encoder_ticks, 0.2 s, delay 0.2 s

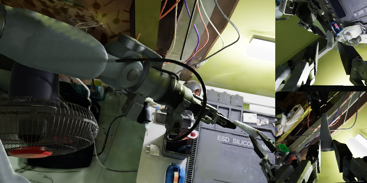R joints -150 -12 44 111 -23 33 69, 319 -184 223, 63 77 12, 46 -49 74, 21. L joints 123 58 -63 -116 39 -5 -27, 324 -106 261, -9 -89 -45, 53 34 -78, 31. Camera 102 56 974, 33 8 -94, 24 -97 0
336,1906,2550,3308,1783,2421,2834,21,3452,2714,1331,723,2494,1992,1738,31

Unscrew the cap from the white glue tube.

336,1906,2550,3308,1783,2421,2834,0,3454,2740,1317,748,2478,1971,1739,0
